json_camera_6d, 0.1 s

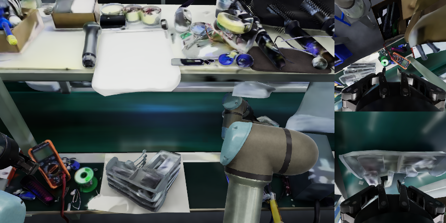R 434 38 1242, 56 26 79, -52 -63 57, 41. L -384 142 676, -2 38 92, -89 -44 16, 41. Camera 952, 2 -68 -73
{"right": {"position": [0.434, 0.038, 1.242], "rotation": [-0.650, 0.728, 0.218, -0.519, -0.634, 0.573], "gripper": 0.041}, "left": {"position": [-0.384, 0.142, 0.676], "rotation": [-0.463, 0.814, -0.351, -0.886, -0.435, 0.159], "gripper": 0.041}}

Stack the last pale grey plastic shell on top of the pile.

{"right": {"position": [0.453, 0.047, 1.267], "rotation": [-0.651, 0.727, 0.219, -0.517, -0.635, 0.574], "gripper": 0.042}, "left": {"position": [-0.384, 0.142, 0.676], "rotation": [-0.464, 0.813, -0.351, -0.886, -0.437, 0.159], "gripper": 0.041}}
